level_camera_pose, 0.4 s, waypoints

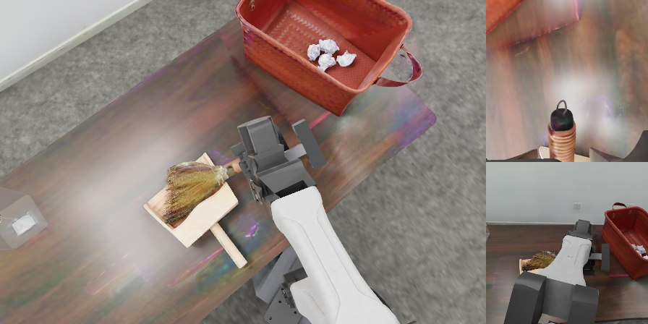R 8 671 169, -1 89 46, 47 40 -78, 61. Camera 757, 0 97 25, 100 0 0
R502668292499589546547540422061

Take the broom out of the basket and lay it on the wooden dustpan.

R502656288500589545546540421058
